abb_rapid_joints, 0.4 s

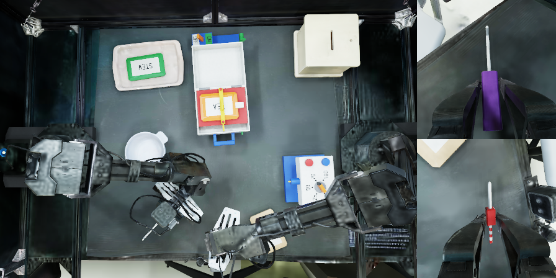R joints 21 35 -15 14 72 -145, -230 -24 52, -21 -13 -97, -94 31 16, 11. L joints -6 33 10 -42 88 143, -176 158 49, -61 55 -57, 67 74 0, 20. Camera -9 5 871, 7 2 -100, -1 -100 -2
T_ROB_R: MoveAbsJ [21.3,34.8,-14.9,14.3,71.7,-145.3], vmax, fine, tool0;
T_ROB_R: g_MoveTo 10.6;
T_ROB_L: MoveAbsJ [-6.2,33.1,10.1,-41.9,87.5,143.1], vmax, fine, tool0;
T_ROB_L: g_MoveTo 20.2;

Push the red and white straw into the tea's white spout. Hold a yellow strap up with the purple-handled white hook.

T_ROB_R: g_MoveTo 0.0;
T_ROB_L: MoveAbsJ [-6.2,31.4,9.9,-41.8,88.7,142.4], vmax, fine, tool0;
T_ROB_L: g_MoveTo 0.0;
